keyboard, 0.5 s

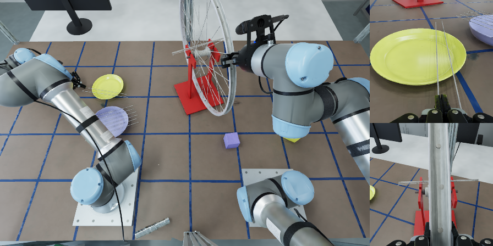R 142 451 472, -26 64 72, 94 0 34, 24. L -595 910 711, 84 52 -17, -20 0 -98, 4. Camera 942, 0 89 46, 100 0 0

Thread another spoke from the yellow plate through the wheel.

R> x24 L> d32 r87 s6 q6 j2 x4
